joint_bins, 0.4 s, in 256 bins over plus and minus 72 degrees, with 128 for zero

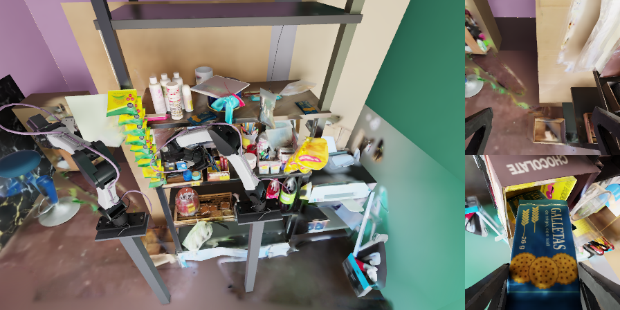R joints 63 118 92 -93 41 -18, 232 -96 537, 43 -61 -67, 90 19 40, 59. L joints 50 67 68 -49 41 34, 273 470 692, 83 -2 -56, -1 -100 3, 90. Camera -606 -110 1281, 75 -10 -65, -13 -99 0

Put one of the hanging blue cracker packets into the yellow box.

124 132 133 127 124 117 166 128 128 128 128 128 128 255
